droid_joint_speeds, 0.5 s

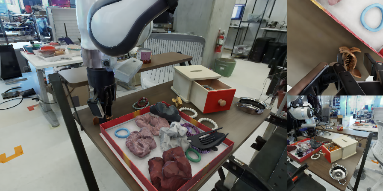R joints -2 69 31 -70 -38 128 -3, 689 249 32, -3 -1 -100, -65 76 1, 41. Camera 278 428 336, 69 -55 -46, -61 -79 4

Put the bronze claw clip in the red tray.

[0.01, 0.01, 0.00, 0.02, 0.01, -0.01, -0.02, 1.00]
